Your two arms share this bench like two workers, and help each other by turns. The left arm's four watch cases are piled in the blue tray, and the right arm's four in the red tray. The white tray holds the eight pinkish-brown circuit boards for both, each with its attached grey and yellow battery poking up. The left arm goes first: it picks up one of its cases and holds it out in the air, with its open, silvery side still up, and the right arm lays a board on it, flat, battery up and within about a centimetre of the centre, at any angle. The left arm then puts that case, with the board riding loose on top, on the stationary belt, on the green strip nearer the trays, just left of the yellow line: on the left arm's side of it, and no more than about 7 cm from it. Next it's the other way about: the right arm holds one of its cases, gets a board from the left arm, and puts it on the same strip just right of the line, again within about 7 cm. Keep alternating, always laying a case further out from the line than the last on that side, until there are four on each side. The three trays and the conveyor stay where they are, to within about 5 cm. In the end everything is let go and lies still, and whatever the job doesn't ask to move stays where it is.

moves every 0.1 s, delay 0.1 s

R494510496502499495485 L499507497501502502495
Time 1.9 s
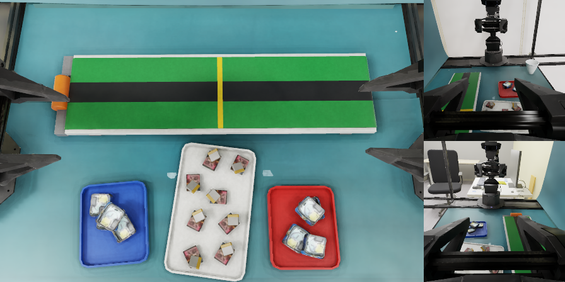C574 R543594284400496501501496600065 L459597285600501499499501400065

R489520492503498490485 L498514494501504505494
R483529488504496486491 L497523491502505507500
R481530483504495484500 L496527490504505508500
R480528483505494483500 L496530489504506510500
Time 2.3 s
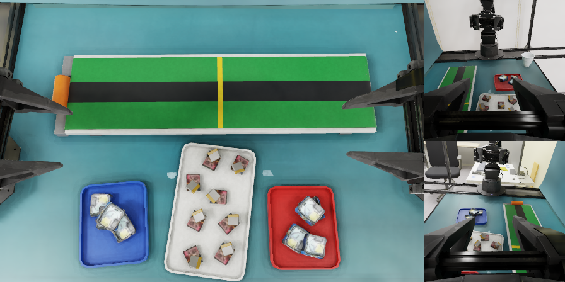C574 R539604283400510500499491600050 L458602283600506495495501400060

R479528483505494482500 L496533488504507511500
R479528483505493482500 L496535486504508511500
R479528482506492483500 L496534486505508510500
R479527482506491483500 L496534486505509510500
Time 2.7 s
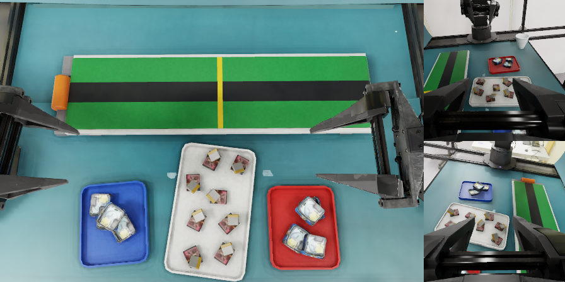C574 R533617279406533495490486598050 L457613279598519489488503401060

R479526482507489483500 L495534485504509510500
R479526482506488483500 L495535486504509510500
R479528482504487482500 L495535487504509511500
R479526481501487483500 L495534487503509511500
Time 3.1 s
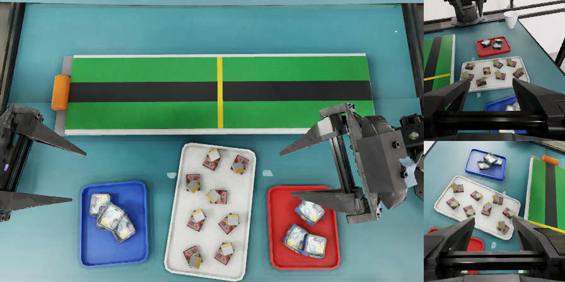C574 R527628275416553491477480595050 L455623275594529482480505402060

R478525483499487483500 L495534488503508511500
R478525485498487485500 L495534487503509511500
R478525485498486486500 L495535487502509512500
R478525485497486488500 L495533487502510511500
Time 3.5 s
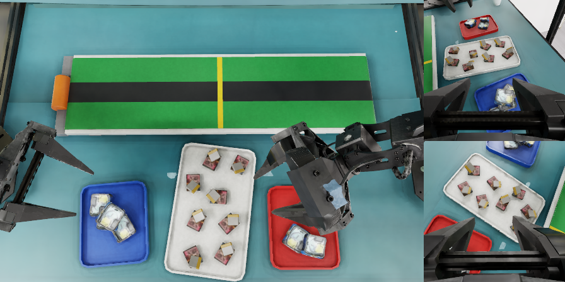C574 R521643268436573478453486587050 L454636270586544473467505406060

R478522485496486490500 L495533488502509511500
R484512490497491494500 L497521493502506507500
R487509492497494496500 L499518495501505506500
R488508492498494497500 L500516496501505505500
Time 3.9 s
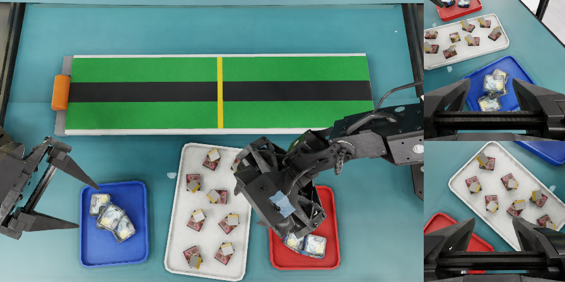C574 R516653265451581468440496580050 L452646267577555466458502409060

R488508492498493497500 L502515497501504504500
R488505493499494498500 L504511499500503503500
R491503496499497500500 L504507500
R493501497 L505502500
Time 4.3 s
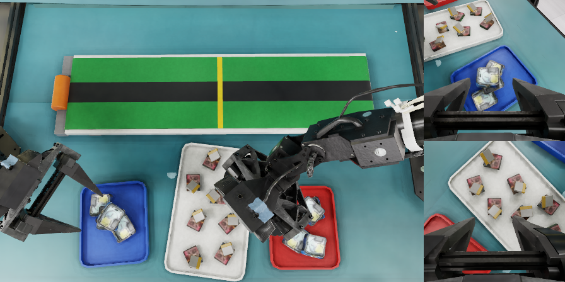C574 R514659263458583464435501576050 L451652265571560462453499412060

R494499498 L505501500
R493497497499499503500 L505500501
R494498497 L504501500
R494498497 L504501500
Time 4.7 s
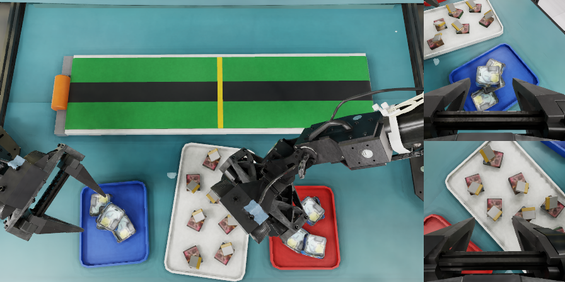C574 R514662263459584463434501575050 L452654265570560462453499412060

R494496498 L504501501
R496494498 L503499500
R496492498 L502498500
R497491498 L502497500
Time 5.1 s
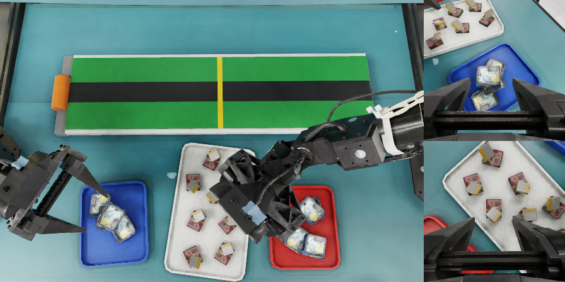C574 R513664262459583463434501575050 L452655265570560462453499412060

R496491498 L501498500
R496491499 L501498500
R497492498 L502497500
R497492499 L501498500
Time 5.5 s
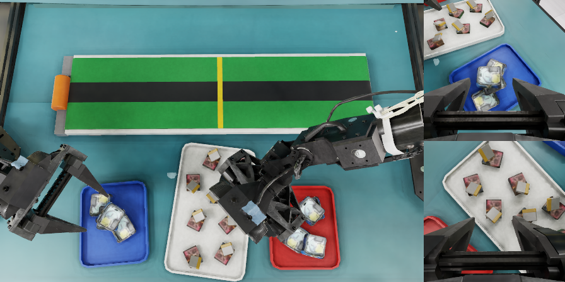C574 R513664262459583463434501575050 L453655266571560462453499412060

R497492500 L501498500
R498494499
R498496499
hold
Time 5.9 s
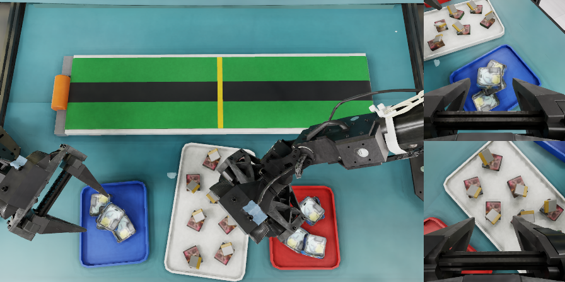C574 R512662262458582463434500575050 L453654265571559462453499412060

hold
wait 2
L503506500
L504511500501501500500
L505513500
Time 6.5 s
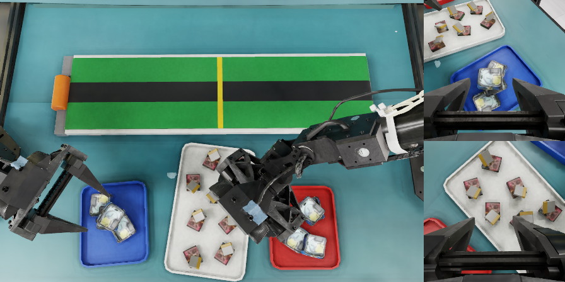C574 R512662262457582463434500575050 L453654266571559462453500412060

L504512500499501500500
L502507500
L502506501
L502507501
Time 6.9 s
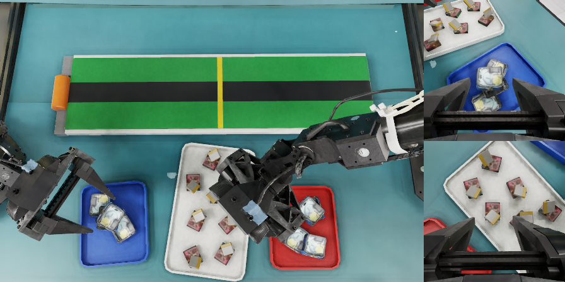C574 R512662262457582463434500575050 L454658265571559461451500413060

L502509501
L501509500
L500507500
L500504500
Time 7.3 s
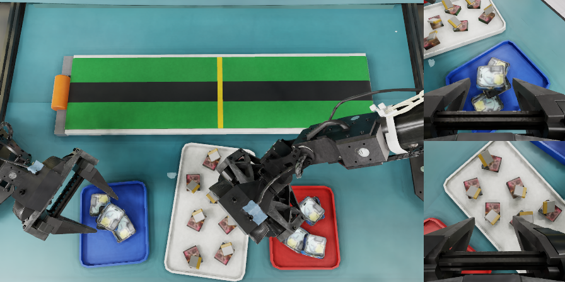C574 R512662262457582463434500575050 L455661265571559461451500413060

hold
hold
hold
L498502500
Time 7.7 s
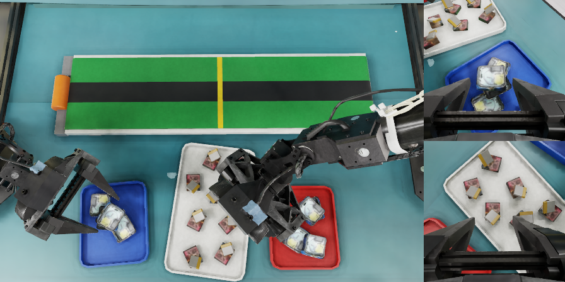C574 R512662262457582463434500575050 L456661265571559461451500413060

hold
hold
hold
L498501500
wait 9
R500502499500500499491 L500499500500500500460
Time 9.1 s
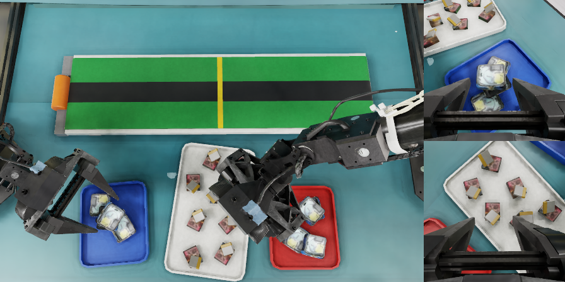C574 R512662262457582463434500575050 L455662265571559461452500413060

R499503498501500499491 L500500500500500500460
R498505498501500499495 L500500500500500500460
R498507496 L500500500500500500460
R499509494 L500500500500500500460
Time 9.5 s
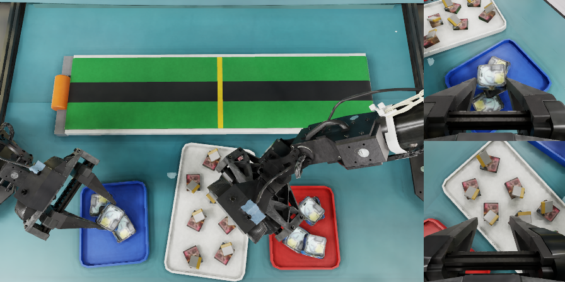C574 R511662263457583463434499575042 L455662265571559461451500413042

R499510493 L500500500500500500460
R499511493500499498500 L502490501500497499490
R499511495 L504479502501495499490
R500512495 L511477503501490499490
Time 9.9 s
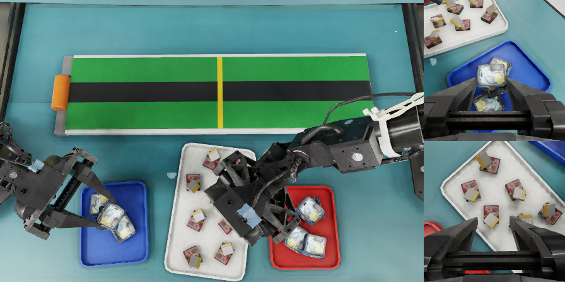C574 R510663262458583463434500575042 L456660266572559463454500411042

R500511495501499498500 L520480505501486500490
R500511496 L528486507499483500490
R501510495 L531490508499482500490
R501510496 L533492509499481500490
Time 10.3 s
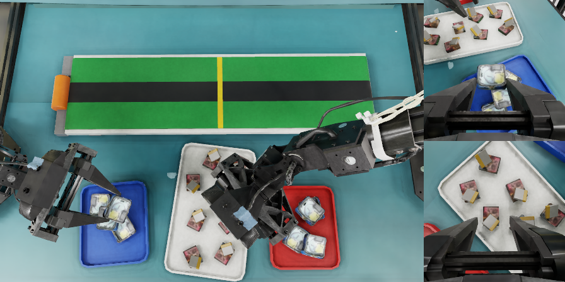C574 R510666261458583464434500575042 L461654268577559476469501405042

R501510496 L533494509498481501490
R502510496 L533495509497481500490
R502509496 L533495509497481499490
R502509496 L532494508498481499490
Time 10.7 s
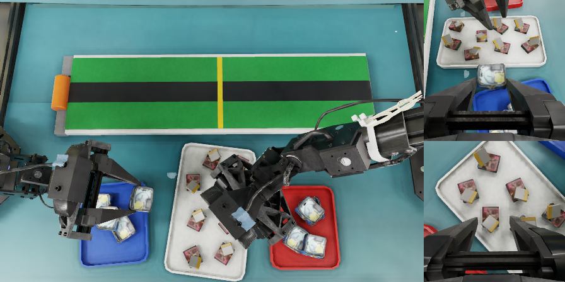C574 R510667261458584464435500576042 L470653272580560491488501401042

R503509496 L529494507498483499490
R503509497 L524494504498486498490
R502508497 L521494503498490498490
R504508496 L518494501499493499490
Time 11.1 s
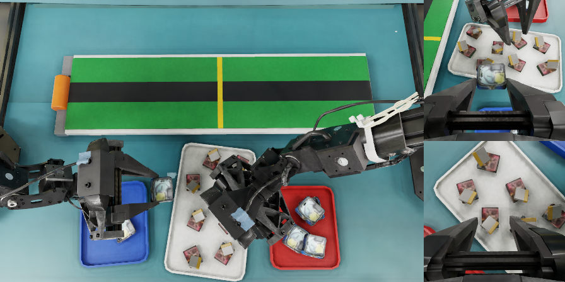C574 R509668261458583464435500576042 L479652275580559508510499401042

R503506497 L517495501500495499490
R503507497 L515495499500496499490
R503507497 L514494499500497499490
R502506497 L513494499500498499490
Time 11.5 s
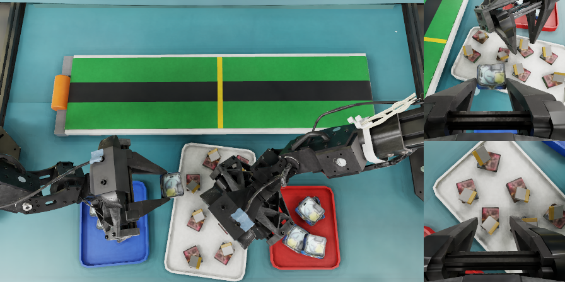C574 R510669261459584464434500576042 L483652277579560514518499402042

R502504498 L513495499500498499490
R501502499 L512495499500498498490
R502502500 L510495498
R502502500 L508495498
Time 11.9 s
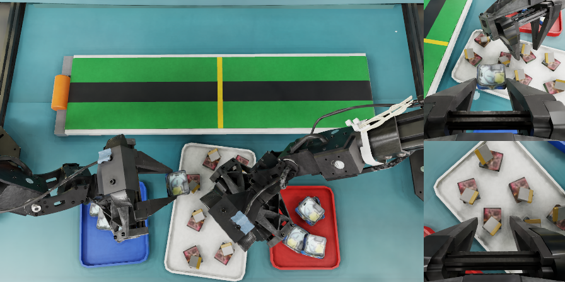C574 R510670260459584464434500575042 L485651277578560516521499402042

L507495496
R501502500 L506494497
L506495497
L506495497
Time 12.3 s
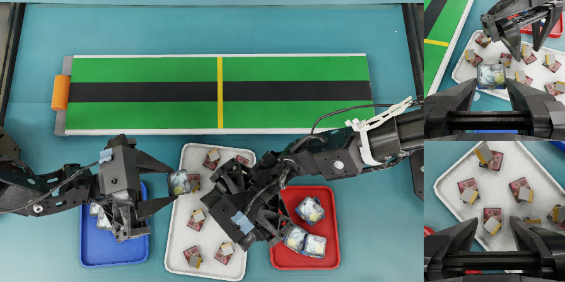C574 R510670260459584464434500575042 L486651277578560517522499402042

L504496497
L503498498
L501499498
hold
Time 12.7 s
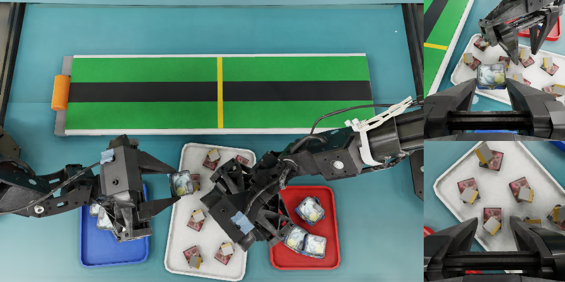C574 R510670260459584464434500575042 L487650277579559516521499402042

hold
hold
hold
R501500499500500500460
R501500500500500500460
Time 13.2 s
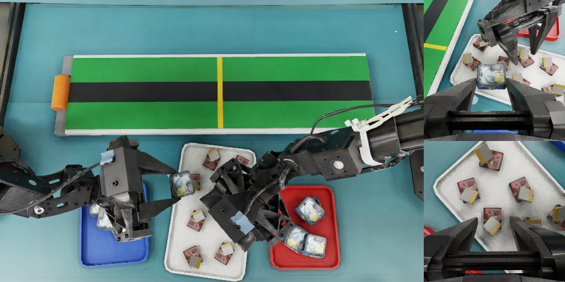C574 R510670260459584464434500575035 L487650277579559516521499402042

R500499500500500500472
R501500500500500500476
R501500500500499500476
R500500500500500500476
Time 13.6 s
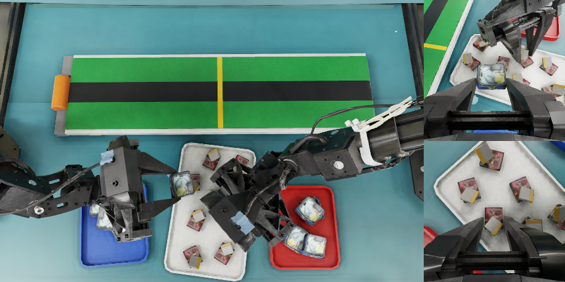C574 R510670260459584464434500575025 L487650277579559516521499402042

hold
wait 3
R500488500
R500476500
R497462506500507501490
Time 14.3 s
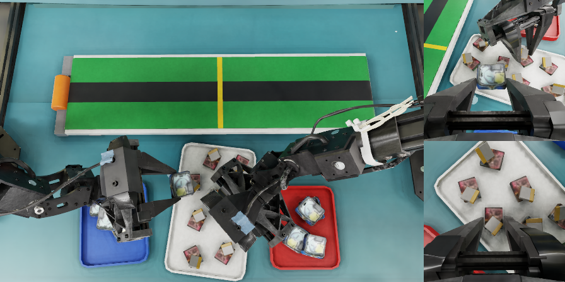C574 R511669260460584464434501575025 L487650277579559516521499402041

R491451513501514503490
R486450522501518504490
R483453529501518504490
R481456536502519504490
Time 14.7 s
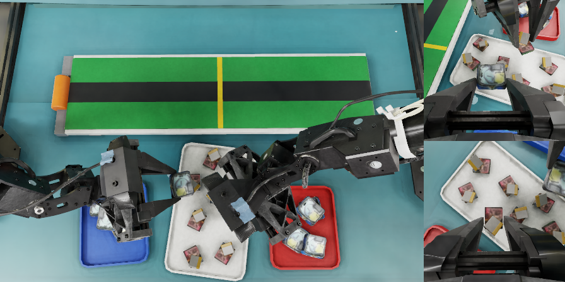C574 R511657264456585470447503585025 L487650277579559516521499402041

R478455540502520504490
R468463530502520504490
R461472520502518504490
R466482511502512504490
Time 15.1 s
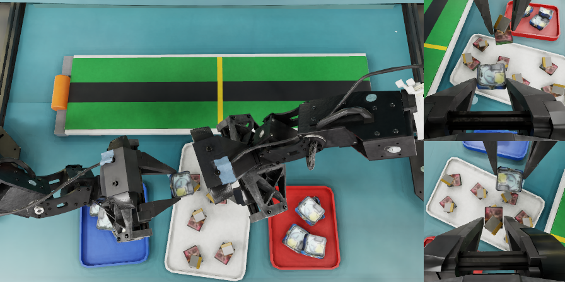C574 R505647274451585481467502594025 L487650277579559516521499402041

R471493502501506503490
R473497497501503503490
R474500496501502502490
R477499496
